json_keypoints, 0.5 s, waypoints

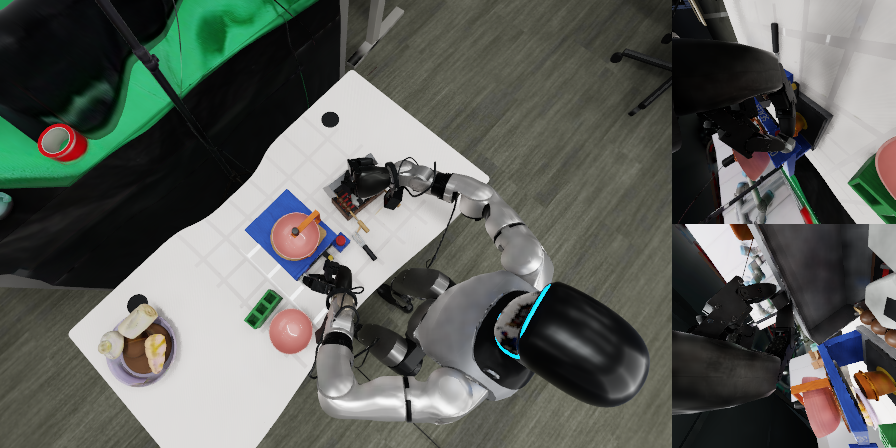R 435 -167 146, 87 -21 -45, 23 97 -1, 20, tips -9 66 128, 4 92 121, -44 51 62. L 346 129 115, 95 28 -13, 2 38 93, 9, tips -13 -81 123, -12 -99 123, -52 -48 59. Camera 248 129 950, 15 -19 -97, -80 -61 0
{"right": {"points": [331.0, -141.8, 200.6, 430.4, -186.0, 146.4, 439.4, -147.3, 145.8], "thumb": [-8.7, 66.4, 128.3], "index": [3.8, 91.7, 120.5], "middle": [-43.7, 50.5, 62.1]}, "left": {"points": [231.5, 95.1, 130.9, 345.8, 134.3, 128.6, 345.3, 123.2, 101.4], "thumb": [-13.5, -80.5, 123.0], "index": [-11.6, -98.8, 122.9], "middle": [-51.7, -47.5, 58.5]}}

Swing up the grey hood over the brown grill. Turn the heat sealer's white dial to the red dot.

{"right": {"points": [344.0, -147.9, 198.2, 440.0, -202.9, 144.7, 453.8, -152.3, 143.2], "thumb": [-8.7, 65.9, 128.4], "index": [2.4, 97.2, 122.9]}, "left": {"points": [229.8, 94.7, 108.6, 343.8, 131.2, 121.7, 344.1, 132.2, 101.8], "thumb": [-13.5, -80.7, 122.8], "index": [-11.6, -98.9, 123.0]}}
